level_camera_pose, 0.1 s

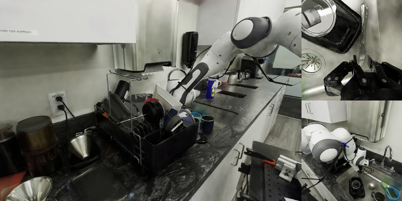R 113 523 825, -7 99 -8, -88 -10 -47, 35. Camera 442, 0 34 94, 100 1 0
R528631456493599492412490453035

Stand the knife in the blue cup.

R526633457494599492411491455035
